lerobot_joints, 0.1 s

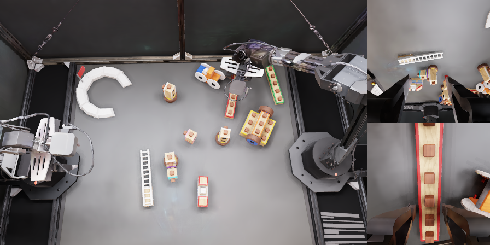R joints -49 21 14 -1 56 -123, 324 -210 19, 0 1 -100, 26 96 1, 38. L joints -3 -51 40 2 76 -3, -2 292 235, 0 -42 -91, 100 -3 1, 51. Camera -146 0 925, 31 0 -95, -3 -100 -1
{"right_j1.pos": -48.7, "right_j2.pos": 20.6, "right_j3.pos": 13.5, "right_j4.pos": -1.1, "right_j5.pos": 55.9, "right_j6.pos": -123.0, "right_grip.pos": 68, "left_j1.pos": -3.4, "left_j2.pos": -50.5, "left_j3.pos": 40.0, "left_j4.pos": 1.7, "left_j5.pos": 76.4, "left_j6.pos": -3.3, "left_grip.pos": 90}

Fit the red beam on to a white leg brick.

{"right_j1.pos": -48.7, "right_j2.pos": 20.1, "right_j3.pos": 13.3, "right_j4.pos": -1.1, "right_j5.pos": 56.4, "right_j6.pos": -123.0, "right_grip.pos": 0, "left_j1.pos": -3.2, "left_j2.pos": -49.3, "left_j3.pos": 39.8, "left_j4.pos": 2.0, "left_j5.pos": 76.2, "left_j6.pos": -3.7, "left_grip.pos": 92}
